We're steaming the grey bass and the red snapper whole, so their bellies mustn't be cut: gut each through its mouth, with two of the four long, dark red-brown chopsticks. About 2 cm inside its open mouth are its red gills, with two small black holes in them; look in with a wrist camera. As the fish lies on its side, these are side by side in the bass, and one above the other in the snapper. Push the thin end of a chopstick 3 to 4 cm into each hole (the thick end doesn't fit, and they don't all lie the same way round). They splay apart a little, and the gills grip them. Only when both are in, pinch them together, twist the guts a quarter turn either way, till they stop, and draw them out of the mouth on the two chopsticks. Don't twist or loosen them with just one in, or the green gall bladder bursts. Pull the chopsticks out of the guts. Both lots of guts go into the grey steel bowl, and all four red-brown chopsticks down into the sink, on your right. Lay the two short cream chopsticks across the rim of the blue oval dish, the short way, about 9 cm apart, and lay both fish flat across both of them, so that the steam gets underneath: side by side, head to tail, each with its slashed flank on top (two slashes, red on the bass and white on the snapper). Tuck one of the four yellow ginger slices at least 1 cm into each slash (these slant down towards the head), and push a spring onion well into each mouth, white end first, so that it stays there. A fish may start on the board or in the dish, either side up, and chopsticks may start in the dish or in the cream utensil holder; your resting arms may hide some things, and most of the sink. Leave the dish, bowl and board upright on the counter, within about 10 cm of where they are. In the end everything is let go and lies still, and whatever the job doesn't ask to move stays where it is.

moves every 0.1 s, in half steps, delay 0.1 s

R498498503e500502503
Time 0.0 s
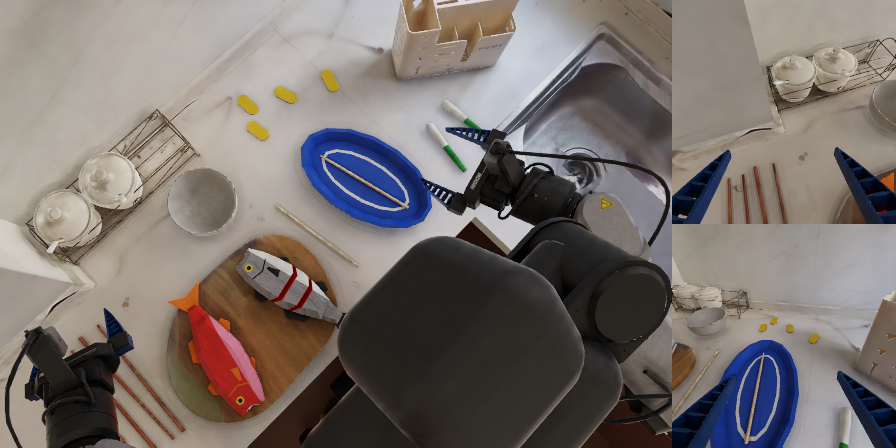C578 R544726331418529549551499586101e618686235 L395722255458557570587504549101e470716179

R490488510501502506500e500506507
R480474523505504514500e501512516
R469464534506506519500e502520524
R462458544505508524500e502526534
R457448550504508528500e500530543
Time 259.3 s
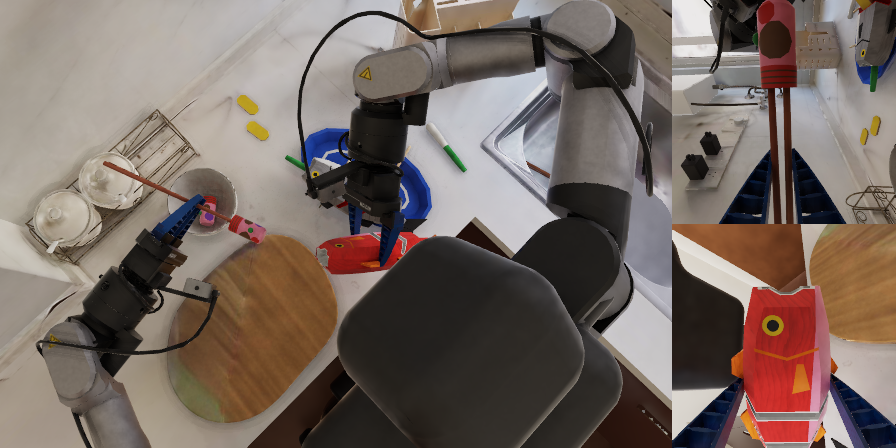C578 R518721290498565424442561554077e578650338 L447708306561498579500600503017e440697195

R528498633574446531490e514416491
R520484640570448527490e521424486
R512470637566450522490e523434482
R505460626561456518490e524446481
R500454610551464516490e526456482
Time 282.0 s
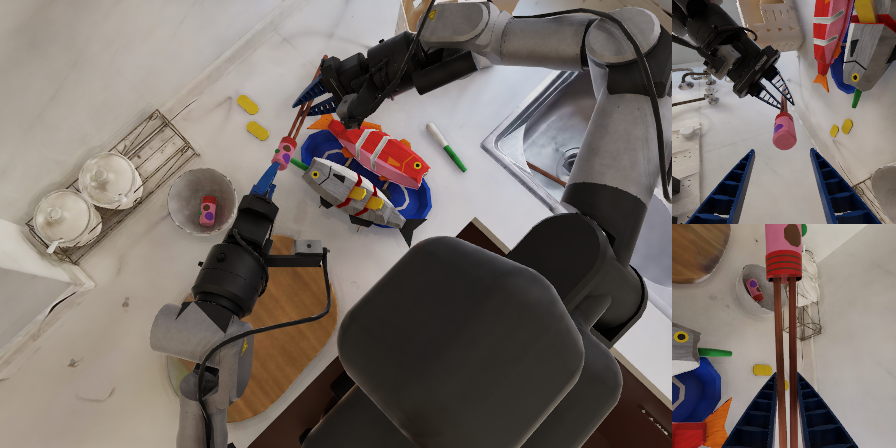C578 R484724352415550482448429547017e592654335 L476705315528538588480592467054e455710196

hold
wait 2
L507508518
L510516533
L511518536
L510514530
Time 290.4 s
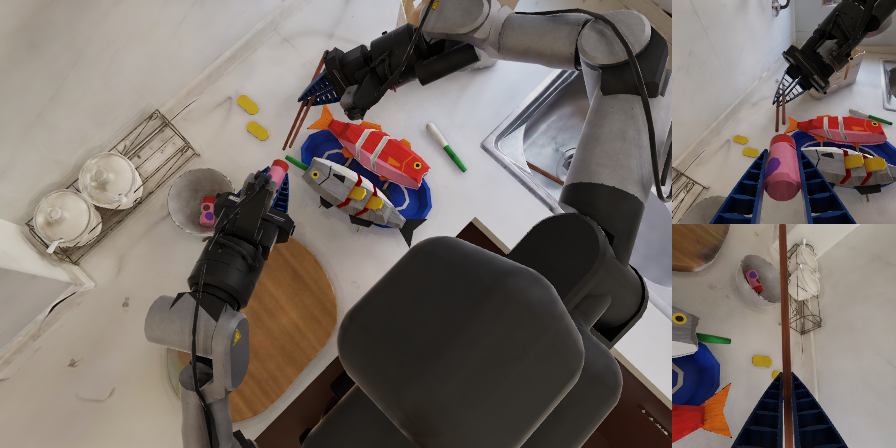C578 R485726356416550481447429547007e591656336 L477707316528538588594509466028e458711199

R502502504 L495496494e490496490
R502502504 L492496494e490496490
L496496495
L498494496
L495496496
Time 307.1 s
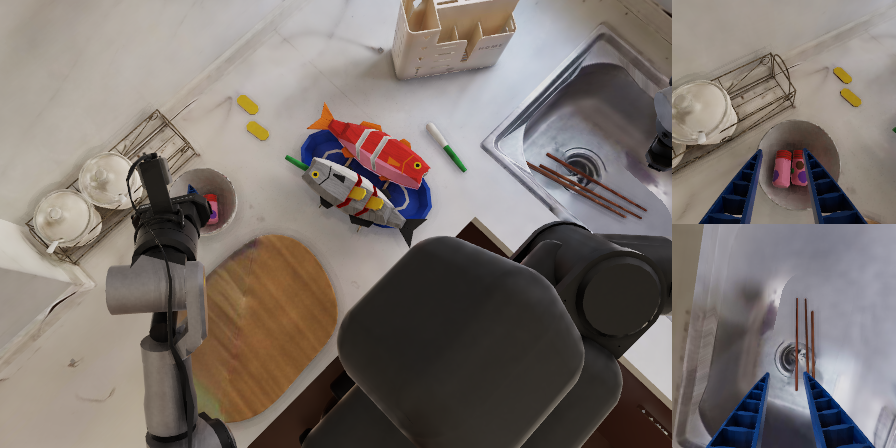C578 R651746339528596502450517415034e638656278 L431730315482571568597500525039e448702208

R300558537493496532500e483534580
R268548529489494534500e472534597
R259530514483494532500e462526607
R276508495481494526500e454514608
R309490481482494517500e451500598
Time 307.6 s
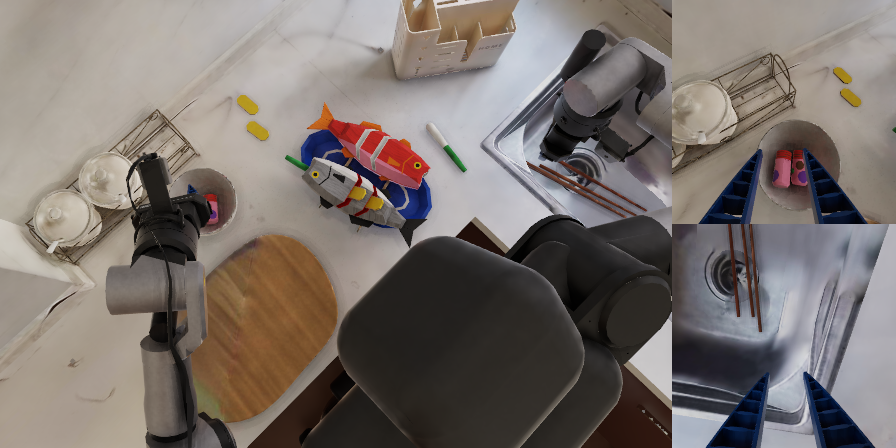C578 R595756342501600490448492415034e632661298 L431730315482571568597500525039e448702208

R352478474484496508500e452488584
R394472475489500502500e457480568
R429476482491500498500e466480549
R461484488e478486529
R484492498e492494511
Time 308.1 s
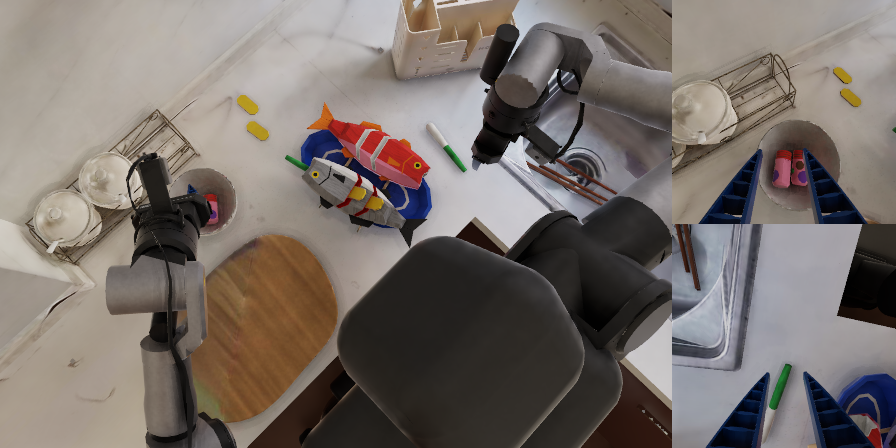C578 R570751336499598479448482416034e622659314 L431730315482571568597500525039e448702208

R496498499
hold
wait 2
R496502502500504497500e496504505
R490506503499512494500e489508512
R484508505498520489500e477514520
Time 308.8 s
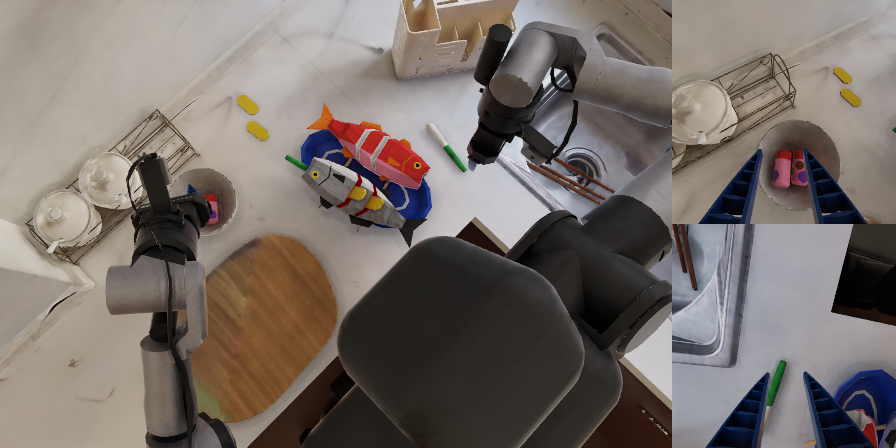C578 R569751336500598479444482419034e620659317 L431730315482571568597500525039e448702208

R481508508498524483500e467516530
R475504516502526481500e459516534
R476500522504528481500e456510535
R479498522504524481500e459506532
R486496522506518482500e465502526
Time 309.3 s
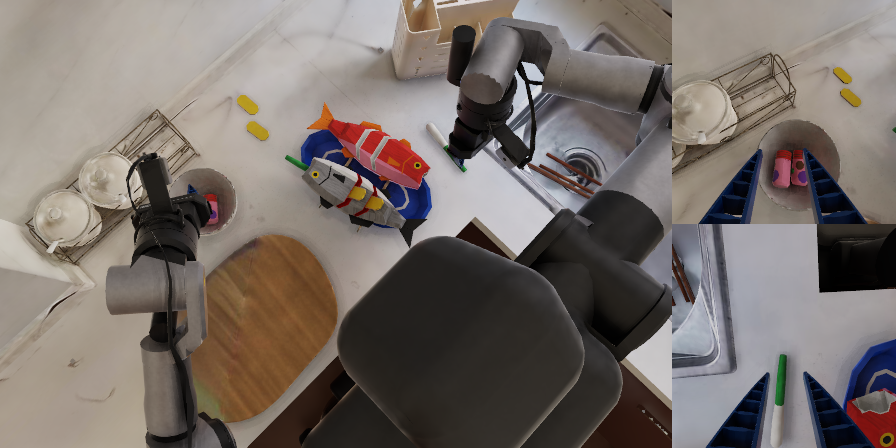C578 R566752338512597478423495436034e613662323 L431730315482571568597500525039e448702208

R488494519506512489500e478500516
R493496510e491500506
R498500503
hold
hold
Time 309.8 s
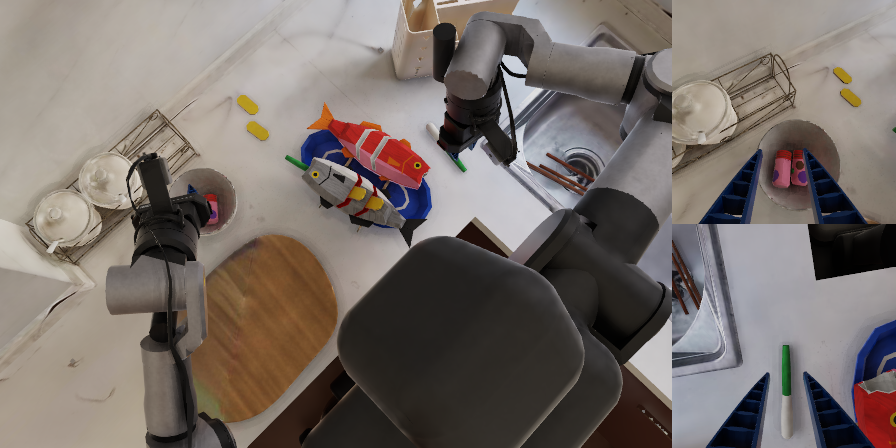C578 R564752341515597479420500440034e608663326 L431730315482571568597500525039e448702208

hold
R502526501e498514499
R501570498502502501500e491540496
R500582493e489548494
R502544491e492528497
R500510497
hold
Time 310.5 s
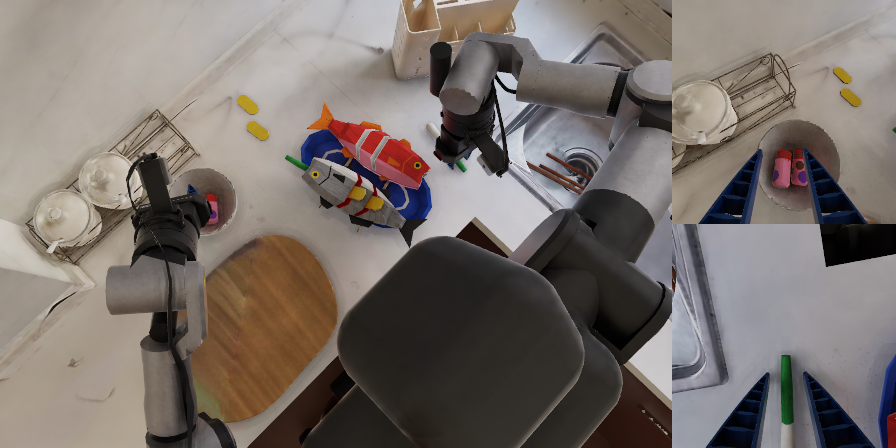C578 R565764340515597479419500441034e607669325 L431730315482571568597500525039e448702208

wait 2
R499502502
R499506502
R500506500
R500506500
R500506500
R500500500
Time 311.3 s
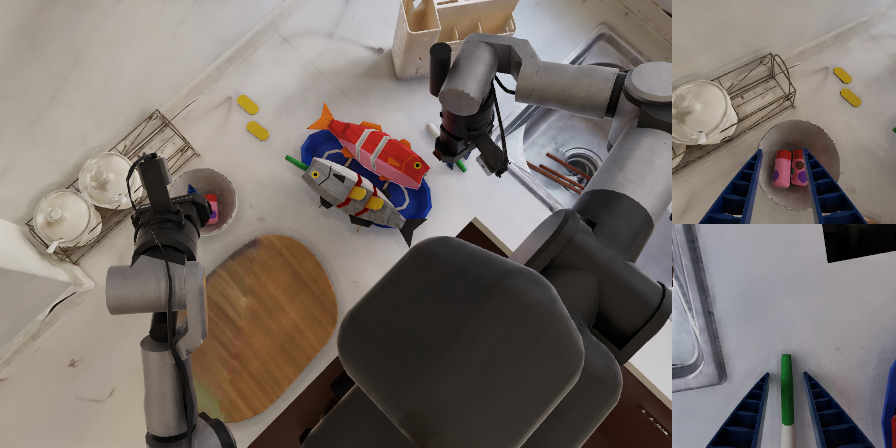C578 R564765340515597480419500441034e607670325 L431730315482571568597500525039e448702208

hold
R500498500
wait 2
R500498500
R500498500500500500494
R500498500500500500494
R498498499500500500488
R498498499500500500488
R500500500500500500488
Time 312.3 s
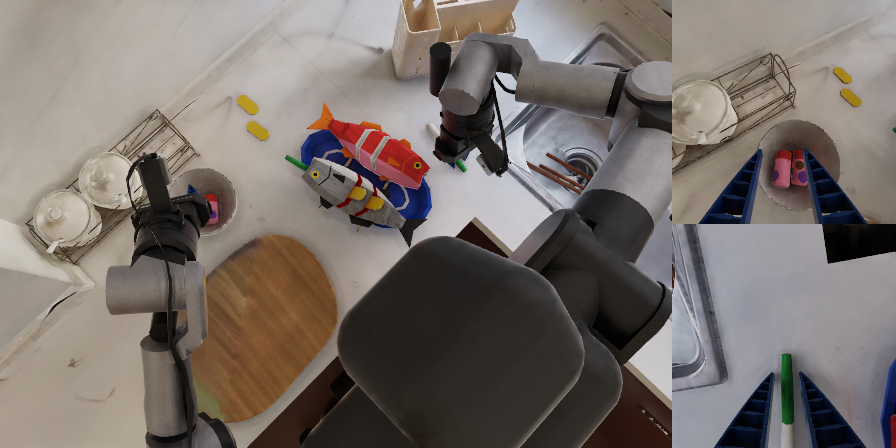C578 R564764340515597480419500441019e607670325 L431730315482571568597500525039e448702208

R500500500500500500489
R500500500500500500491
R500500500500500500493
R500500500500500500495
R500500500500500500495
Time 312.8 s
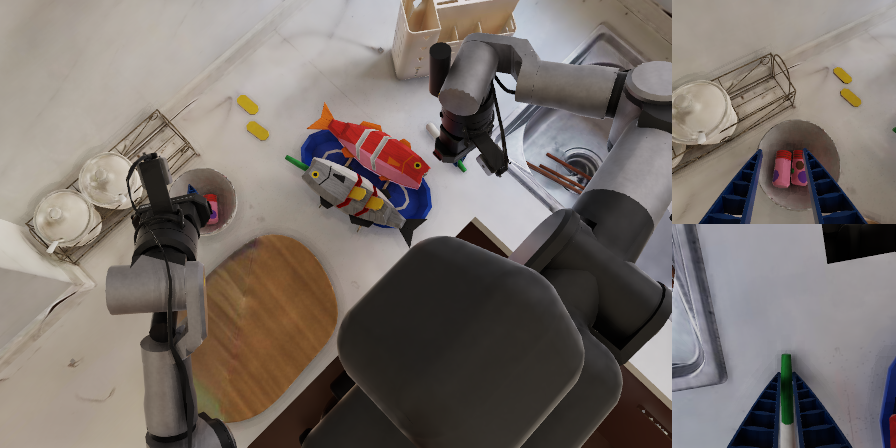C578 R564764340515597480419500441011e607667325 L431730315482571568597500525039e448702208

R500452500500500500504
R500406500
R502386507
R503388502
R503388502
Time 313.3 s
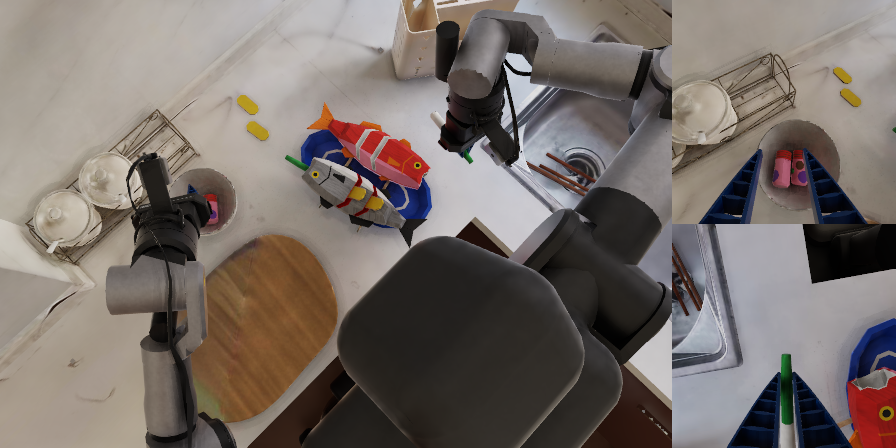C578 R564743340514597479419499441011e610655326 L431730315482571568597500525039e448702208

R505388504
R505434504
R505482504
hold
hold
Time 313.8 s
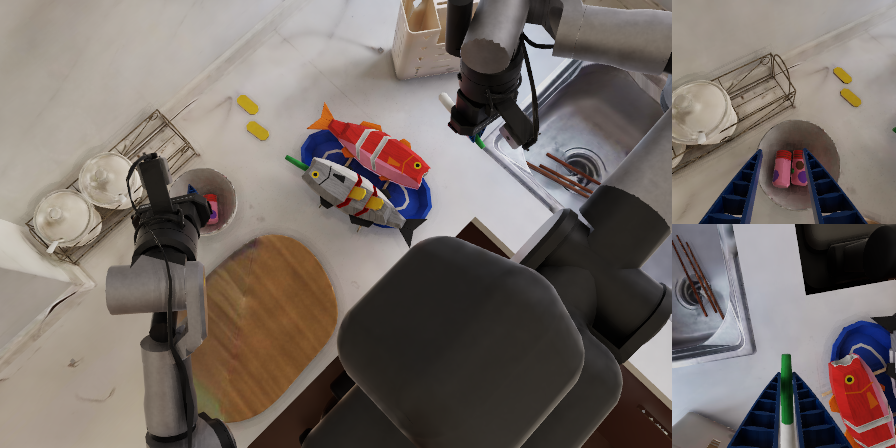C578 R564729340515597480419500441011e610642325 L431730315482571568597500525039e448702208

hold
R502504494500498500500e500500500
R506514479502490497500e500496500
R510526460505478494500e498492499
R512534437502470494500e498488499
R512536421500466497500e500486497
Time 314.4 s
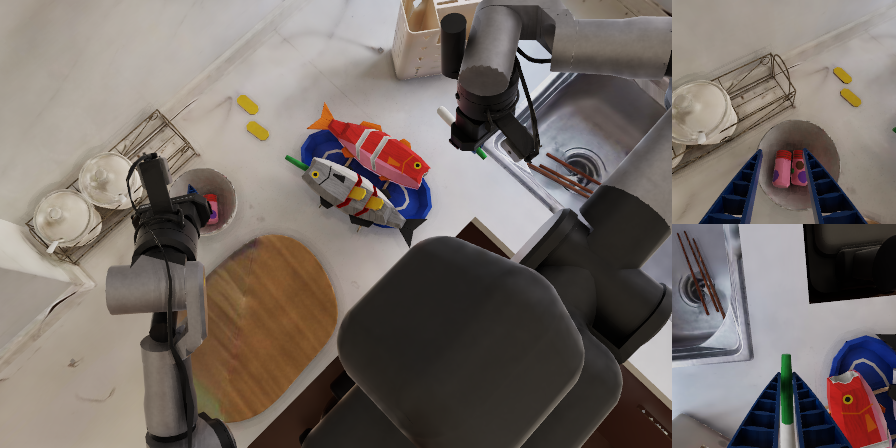C578 R566733334519597484426503433011e610641325 L431730315482571568597500525039e448702208

R514532411497466500500e500486497
R513522410496470502500e501486496
R516516419494476501500e500488497
R510508447494486501500e501492498
R502502481499494502500e501496498
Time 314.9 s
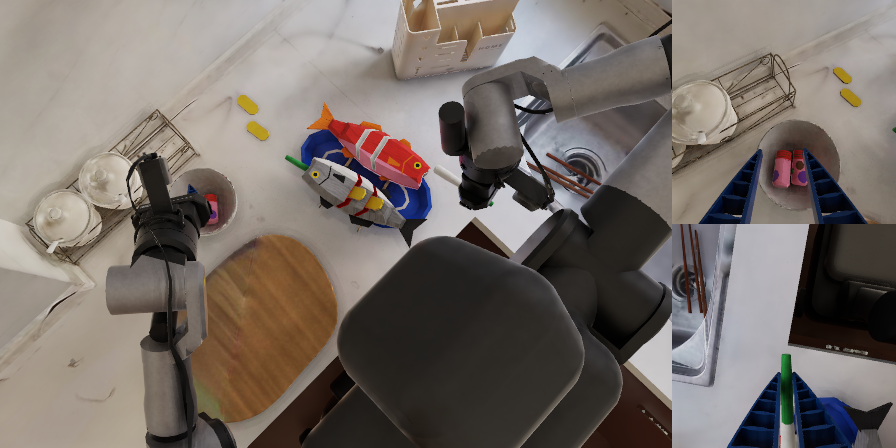C578 R569740313522596486446500416011e610638325 L431730315482571568597500525039e448702208

R498500499
hold
hold
hold
R502512501
R502524501
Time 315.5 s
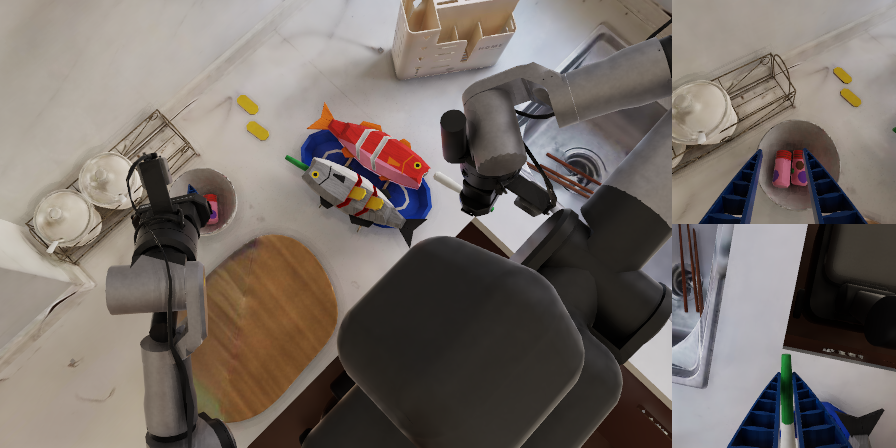C578 R568741313521597487447500415011e610639325 L431730315482571568597500525039e448702208

R502530497
R500526497
R500526497
R500528500
R501530498
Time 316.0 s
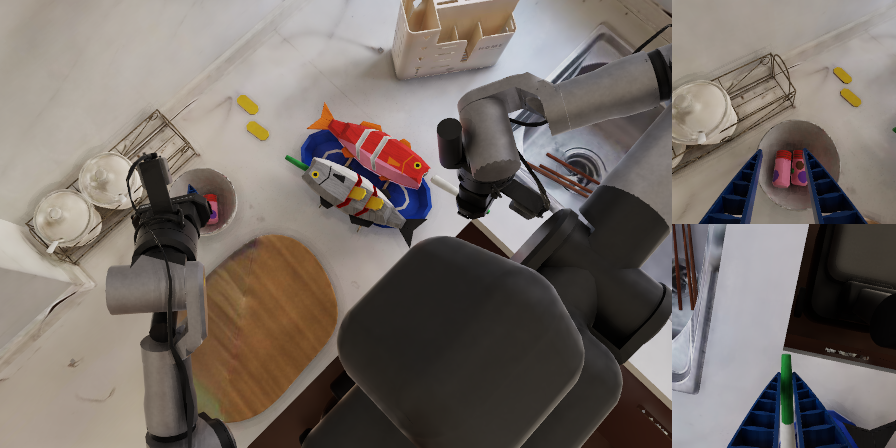C578 R568747313521597487447500415011e611646325 L431730315482571568597500525039e448702208

R502528497
R494524501
R488522506
R478512513
R475504516
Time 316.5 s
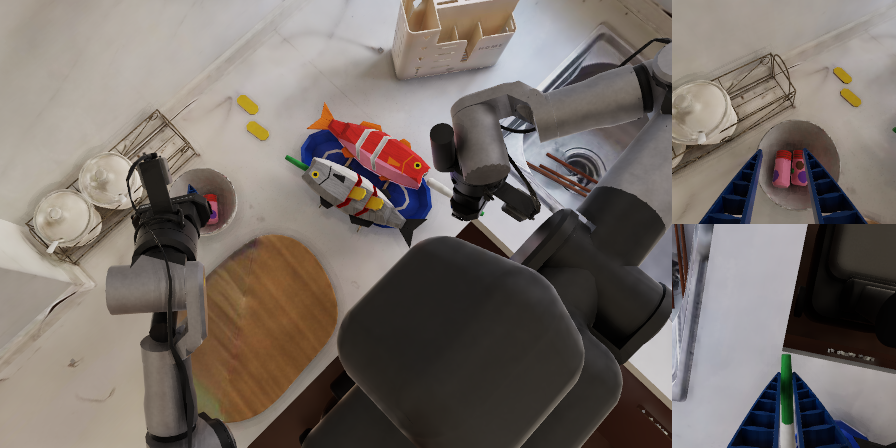C578 R567753314522597486446500416011e610655326 L431730315482571568597500525039e448702208

R482500511
R481500508
R479500512
R480500510
R483500510
